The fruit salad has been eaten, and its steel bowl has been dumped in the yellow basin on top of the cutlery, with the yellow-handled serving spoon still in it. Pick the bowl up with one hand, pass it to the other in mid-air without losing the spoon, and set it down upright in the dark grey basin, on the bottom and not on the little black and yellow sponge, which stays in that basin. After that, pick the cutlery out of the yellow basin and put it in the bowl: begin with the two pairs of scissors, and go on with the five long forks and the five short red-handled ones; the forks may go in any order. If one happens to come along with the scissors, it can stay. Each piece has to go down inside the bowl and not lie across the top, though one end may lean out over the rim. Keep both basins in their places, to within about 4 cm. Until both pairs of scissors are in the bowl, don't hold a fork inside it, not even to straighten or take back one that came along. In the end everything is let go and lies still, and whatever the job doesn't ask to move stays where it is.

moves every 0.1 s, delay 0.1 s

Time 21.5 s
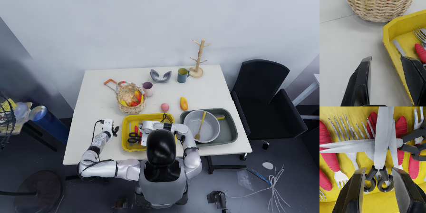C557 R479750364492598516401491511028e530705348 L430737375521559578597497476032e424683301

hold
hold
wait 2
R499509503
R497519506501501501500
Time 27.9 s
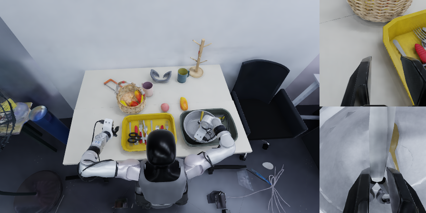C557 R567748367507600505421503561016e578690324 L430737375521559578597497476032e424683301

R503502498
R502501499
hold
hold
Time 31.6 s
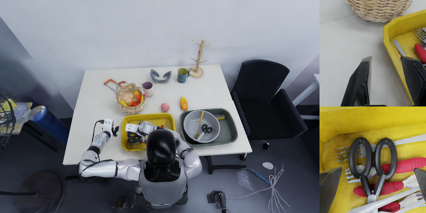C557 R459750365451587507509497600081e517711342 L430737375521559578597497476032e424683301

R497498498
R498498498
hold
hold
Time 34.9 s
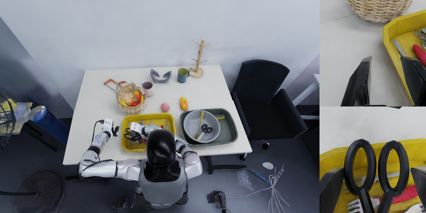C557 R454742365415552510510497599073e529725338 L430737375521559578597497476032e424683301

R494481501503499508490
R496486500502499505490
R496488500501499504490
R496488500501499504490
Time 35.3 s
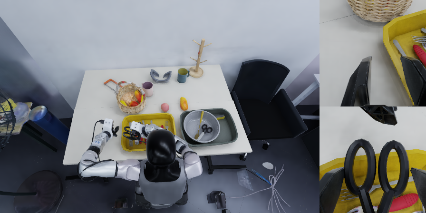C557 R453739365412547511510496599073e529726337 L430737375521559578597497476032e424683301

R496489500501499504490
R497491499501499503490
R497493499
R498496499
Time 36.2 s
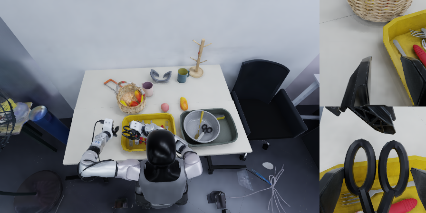C557 R453735365411545510509495599073e531724339 L430737375521559578597497476032e424683301

R536491502506488486490
R550498501506485483490
R564502502507481479490
R571502501508479477490
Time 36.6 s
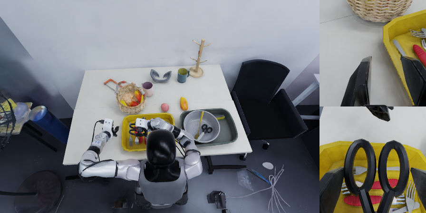C557 R466732367418557503494486599073e539717343 L430737375521559578597497476032e424683301

R574500502509477476490
R575500502509477475490
R577500506510477475490
R579500508511478475490
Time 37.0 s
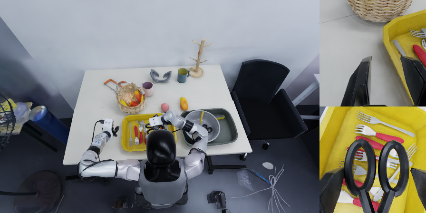C557 R491731368438578490462482591073e555705345 L430737375521559578597497476032e424683301

R581500510511478475490
R582499511511478474490
R583498512512479474490
R584498512512479474490
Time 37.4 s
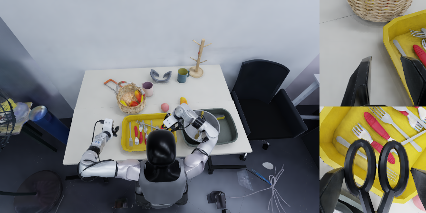C557 R517731371466593488433485572073e564697341 L430737375521559578597497476032e424683301

R583500511512480475490
R581503510510480475490
R570518507507485480490
R560529506506489485490
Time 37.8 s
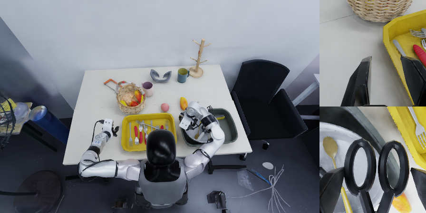C557 R545733375498600499412499547073e569693336 L430737375521559578597497476032e424683301

R542539505504496492490
R530543503502501495490
R517539503501503498490e499509501
R513533503501504498490e498508502
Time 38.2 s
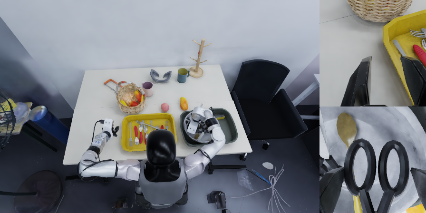C557 R553746375503600502409502541073e570696335 L430737375521559578597497476032e424683301

R512520501500504497490
R510509502501504498490
R511502502501505498490
R510501501501505499490
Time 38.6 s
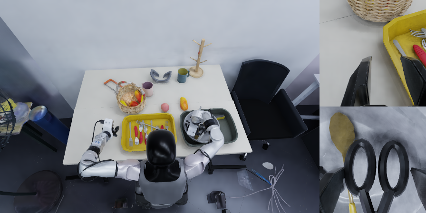C557 R553752376504600502408503540073e570698336 L430737375521559578597497476032e424683301

R510501501500505499490
R510500501500504498490
R508500501500503498490
R505500500
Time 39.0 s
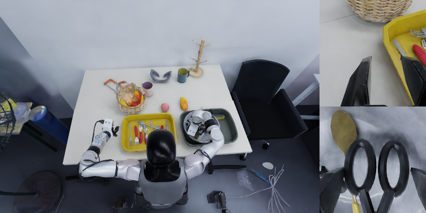C557 R555752376504600502409503542073e570698336 L430737375521559578597497476032e424683301

R503499500
R502499500
hold
hold
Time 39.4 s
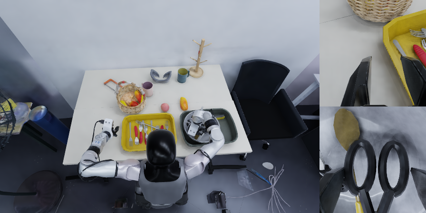C557 R556752376505600502410504543073e570698336 L430737375521559578597497476032e424683301

hold
R500500500500500501514
R500500500500500501510
R500500500500500501508
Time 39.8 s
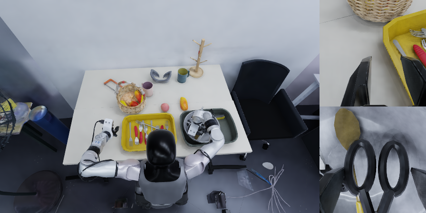C557 R556752376506600502410504543077e570698336 L430737375521559578597497476032e424683301

R499499500
R497485501
R496471501
R482459502500505502460
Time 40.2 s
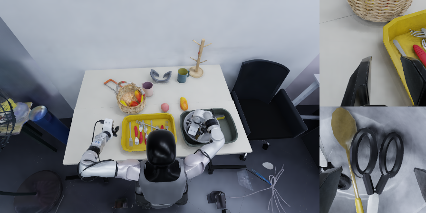C557 R556749376506600503410504544081e570697336 L430737375521559578597497476032e424683301

R466457503499510505460
R450472505497521511462
R443489505496529515481
R439502506496534517492e486499513
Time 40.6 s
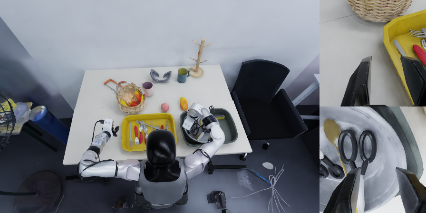C557 R545737378499600501418499558035e568692337 L430737375521559578597497476032e424683301

R440504508497535516500e483499514
R441508507496536516500
R442511506495536516500
R443508508496537516500
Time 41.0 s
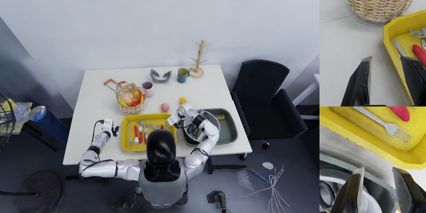C557 R524739380480598500449490586030e562694342 L430737375521559578597497476032e424683301

R442506510497537516500
R443506510496537515500
R444506510496537515500
R448506511497537515500
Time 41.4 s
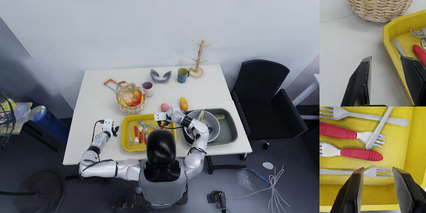C557 R502742382464593506491490599030e550699347 L430737375521559578597497476032e424683301

R450506511497536515500
R462512511498526511500
R473520510499517507500
R489515509501508503500
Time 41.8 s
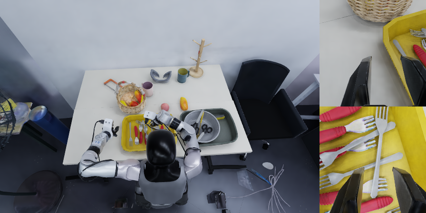C557 R486747384454588516528497596030e536707348 L430737375521559578597497476032e424683301

R494505506502503501500
R499498505
R498498503
R497497502
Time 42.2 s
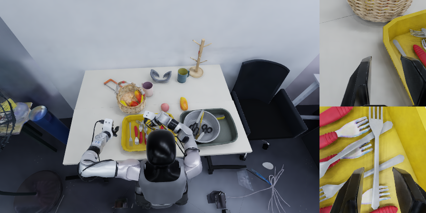C557 R485750386454587518534498594030e534709347 L430737375521559578597497476032e424683301

R496497501
R496497501
R497497501
R499498500
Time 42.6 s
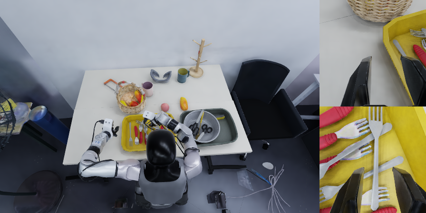C557 R484750386454587519534497594030e533709347 L430737375521559578597497476032e424683301

hold
hold
R502501500
hold
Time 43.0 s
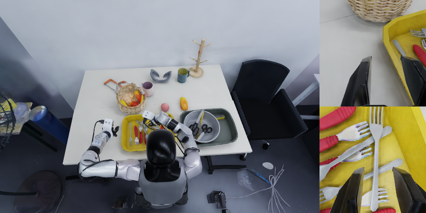C557 R484749386454587520533496594030e533710347 L430737375521559578597497476032e424683301

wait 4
R498514501
R495527503
R494531504
R495527505
R498517504
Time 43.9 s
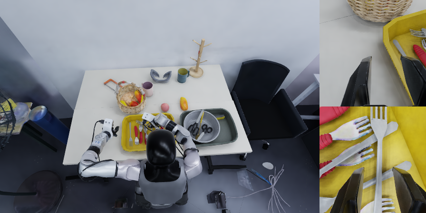C557 R482757386453586519534498594030e531712346 L430737375521559578597497476032e424683301

R498510502
R500505501501500499495
R499504499500500499495
R499502499
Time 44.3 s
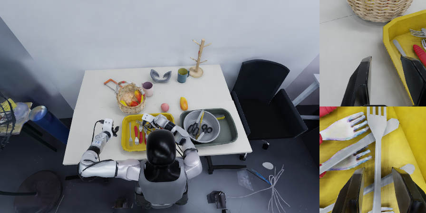C557 R482760387454586520534497594027e529713345 L430737375521559578597497476032e424683301

hold
R499501499501499500474
R499501500501499500474
R499501500501499500483
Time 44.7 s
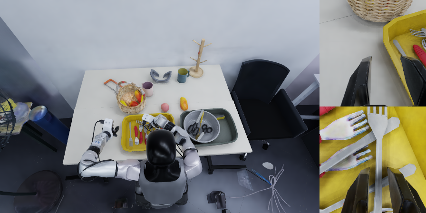C557 R482761387454587520535497594018e529713345 L430737375521559578597497476032e424683301

R499501500500499500483
R499501499500499500483
hold
R500490499
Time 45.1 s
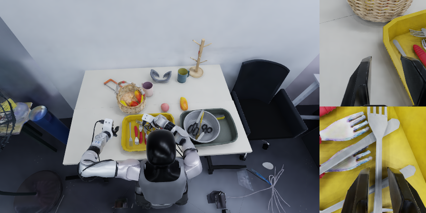C557 R482761388454586520534496594018e529713345 L430737375521559578597497476032e424683301

R500480499
R500469499
R497464499
R497475499
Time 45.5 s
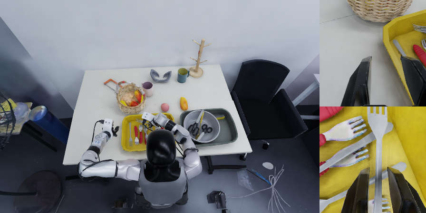C557 R483755388455587521534495594018e530711346 L430737375521559578597497476032e424683301

R498487499
R498495499
R498495500
R498495500
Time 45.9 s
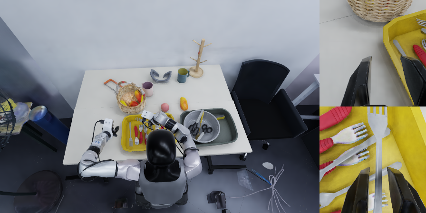C557 R483751387455587520534496594018e530709347 L430737375521559578597497476032e424683301

R498495500
R498496501
R499497501
hold
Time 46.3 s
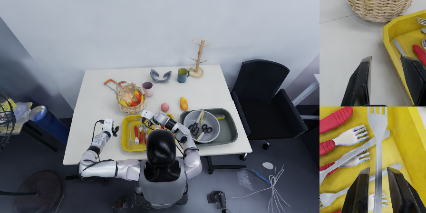C557 R482750387454587520534496594018e531708347 L430737375521559578597497476032e424683301

hold
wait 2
R508493499501496497490
R517486498502491495490
R534484495503484490490
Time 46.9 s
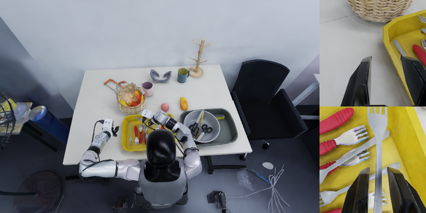C557 R484748388454587519532496595018e533707347 L430737375521559578597497476032e424683301

R544486490503479488490
R556486488504474485490
R561485487504470484490
R564485487504468484490
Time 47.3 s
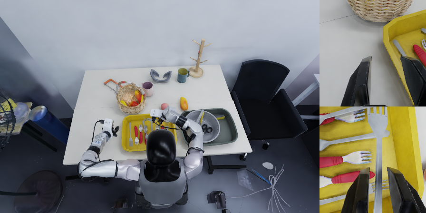C557 R501741387462592514508489599018e547700348 L430737375521559578597497476032e424683301

R565485487504468484490
R565484487505468484490
R567483489505468483490
R567483490505468483490
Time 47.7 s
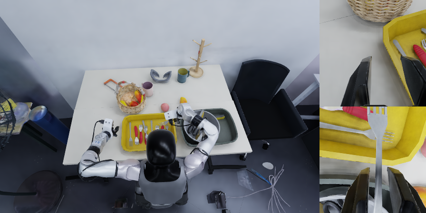C557 R525735383476597508470485594018e563692341 L430737375521559578597497476032e424683301

R568483491505469484490
R569482492505471484490
R568483492504472484490
R562490493504474486490
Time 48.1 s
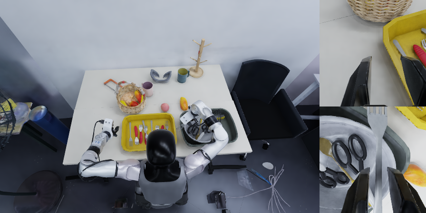C557 R551728380493599508432489573018e572688333 L430737375521559578597497476032e424683301

R558496494504477488490
R541515495502486493490
R528532496500494497490
R514541497
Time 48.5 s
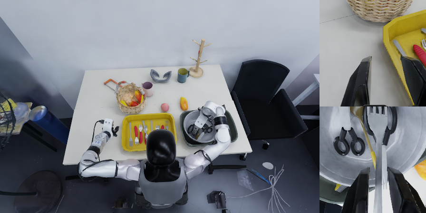C557 R565731378501599511418494556018e573688331 L430737375521559578597497476032e424683301

R507542499
R504537500
R502533501
R503520500
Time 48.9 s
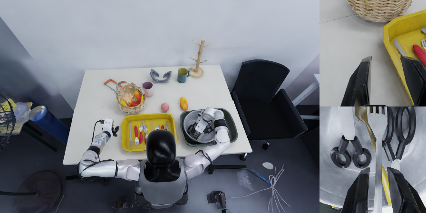C557 R566744378500599511417494556018e574693331 L430737375521559578597497476032e424683301

R504510499
R504504499
R505504498
R504503498
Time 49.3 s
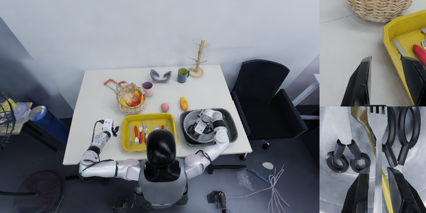C557 R566746378500599512417494555018e574694332 L430737375521559578597497476032e424683301

R504503498
R504503498
R503502498
hold
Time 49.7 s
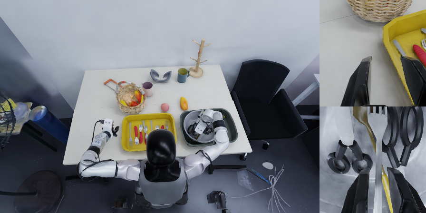C557 R567747378501599511417494556018e574694332 L430737375521559578597497476032e424683301

hold
hold
hold
R500500500500500500515
R500500500500500500515
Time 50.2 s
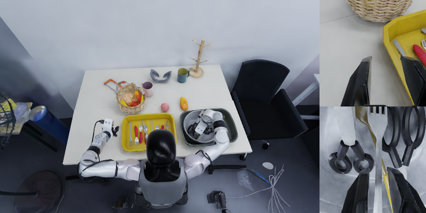C557 R567747378501599511418494557018e574694331 L430737375521559578597497476032e424683301

R500499500500500500512
hold
R495488499
R489478499500498500500
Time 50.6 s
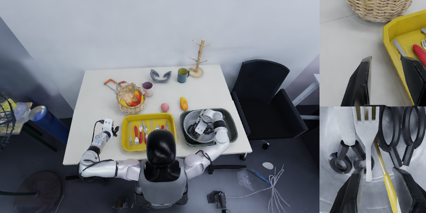C557 R567746378501599511418495557031e574694331 L430737375521559578597497476032e424683301

R472478497500491500500
R458485495499484499500
R443491491498478498500
R434492490498475498500
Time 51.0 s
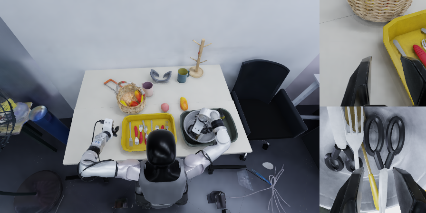C557 R559741376502599510412497547031e574691331 L430737375521559578597497476032e424683301

R428493489498473498500
R429493488498472498500
R431495488498473498500
R433498488498473498500
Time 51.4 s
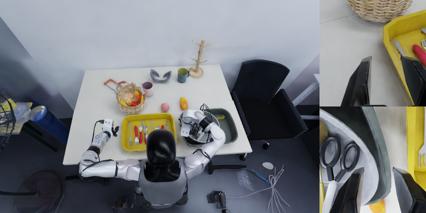C557 R535739371502600508401501515031e568692337 L430737375521559578597497476032e424683301

R443514490498479498500
R453530492499485498500e468510520
R474538498501493498500e478512512
R489539503
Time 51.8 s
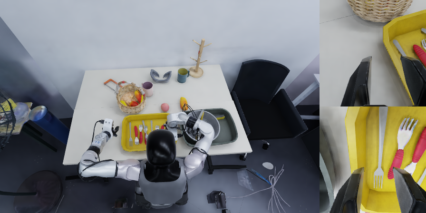C557 R516745365502600505401502490031e557695345 L430737375521559578597497476032e424683301

R498524505
R499510503
R499500503
R498499502
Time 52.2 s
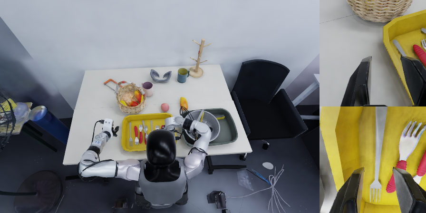C557 R515753366503600506401504490031e555698346 L430737375521559578597497476032e424683301

R498500502
R498499501
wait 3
R498511501501500501500
R498522502502500502500
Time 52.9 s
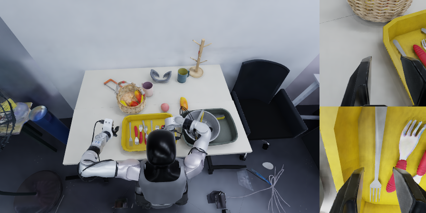C557 R514753366503600507401504490031e554699346 L430737375521559578597497476032e424683301

R498527501
R501524502
R501515502
R502510501
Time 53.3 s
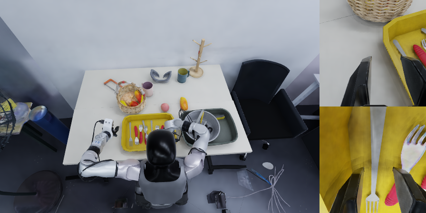C557 R513761366501600508401502489031e553702346 L430737375521559578597497476032e424683301

R501505500499501500492
R501504499499501500492
R501504498499500500495
R500504497
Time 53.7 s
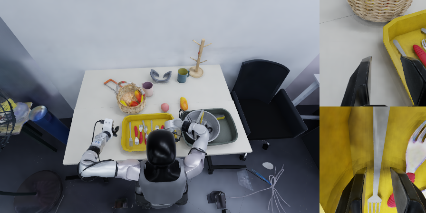C557 R514762367501600509401502490024e553703346 L430737375521559578597497476032e424683301

R500504497499500500476
R500505497499500500476
R499505496499500501483
R499505497499500500484
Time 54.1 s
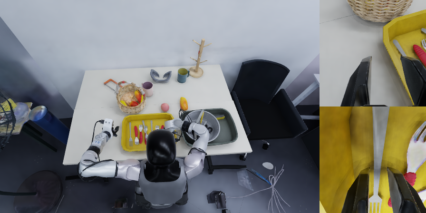C557 R514762367502600509401503490017e553703346 L430737375521559578597497476032e424683301

R500504497499500500484
R500504497
R499494496
R500484497
R500472497
R499464500
R497474499
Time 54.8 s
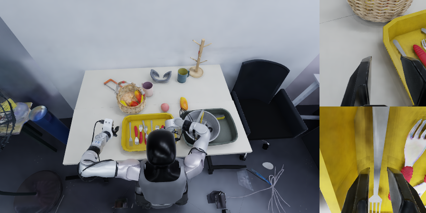C557 R514757367502600509400503491017e554701346 L430737375521559578597497476032e424683301

R498486498
R499494499
R499495501
R499495501
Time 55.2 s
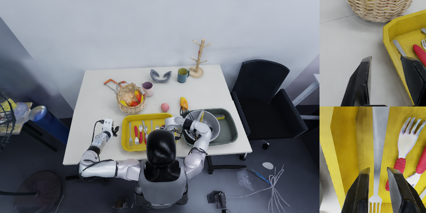C557 R514753366502600508400502491017e555698346 L430737375521559578597497476032e424683301

R499495501
R499496501
R499498501
hold
